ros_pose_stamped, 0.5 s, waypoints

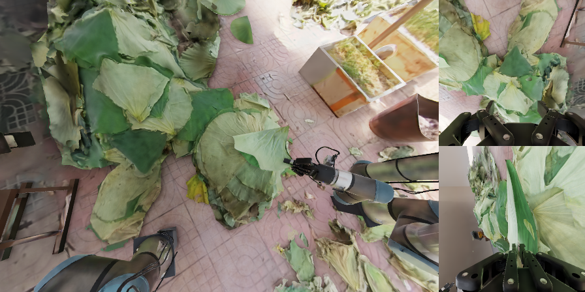R 293 -83 281, 53 74 -42, -41 -21 -89, 11. L 376 605 615, 49 -1 -87, 3 100 1, 88. Camera 261 283 826, 27 -12 -96, -16 -98 8
right_pose: {position: {x: 0.2933, y: -0.0828, z: 0.2811}, orientation: {x: -0.771, y: 0.338, z: -0.110, w: 0.528}}
right_gripper: {position: 0.0108}
left_pose: {position: {x: 0.3756, y: 0.6047, z: 0.6148}, orientation: {x: 0.016, y: 0.967, z: -0.001, w: 0.255}}
left_gripper: {position: 0.0876}

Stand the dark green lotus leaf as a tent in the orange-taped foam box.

right_pose: {position: {x: 0.2999, y: -0.0782, z: 0.3132}, orientation: {x: -0.714, y: 0.236, z: -0.207, w: 0.626}}
right_gripper: {position: 0.0101}
